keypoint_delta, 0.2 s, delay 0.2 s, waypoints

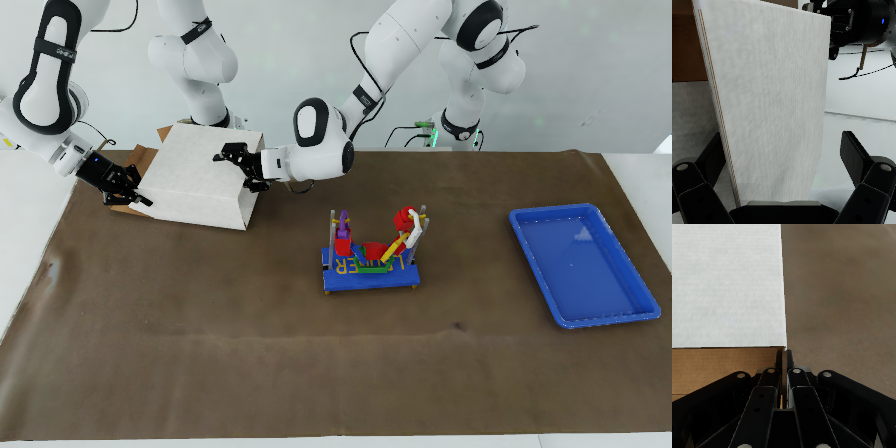R -464 804 633, 72 68 -17, -18 -5 -98, 4. L -270 753 695, -91 36 20, -35 -93 9, 87. Camera 876, 2 82 58, 100 -2 0

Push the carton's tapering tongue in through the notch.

R500500497501497502502499511 L498508504499490500497500501
